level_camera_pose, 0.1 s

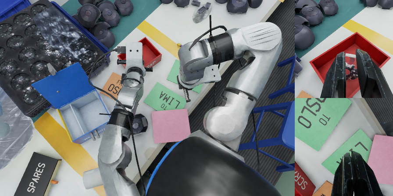R 131 588 227, 13 99 10, 19 7 -98, 0. L -37 570 348, 2 41 91, 100 0 -2, 11. Camera 690, 0 95 31, 100 0 0
R533647307513599510519507402000 L491642337502541591600500498011

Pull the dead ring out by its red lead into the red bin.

L491646338502542591600500497000
